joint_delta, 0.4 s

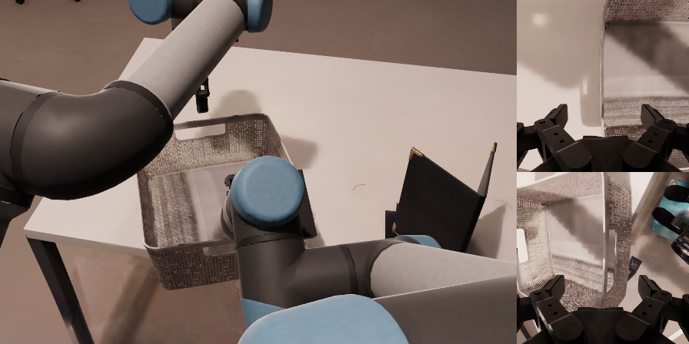R joints -157 -77 121 -169 -87 86, 499 118 177, 50 27 -82, -73 -38 -57, 85. L joints -186 -36 36 -85 -93 56, 823 291 183, -9 -4 -100, -88 -47 9, 85. Camera -61 -50 811, 73 18 -66, 24 -97 0

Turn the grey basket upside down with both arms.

R507578480439495504468 L501497578423501501467
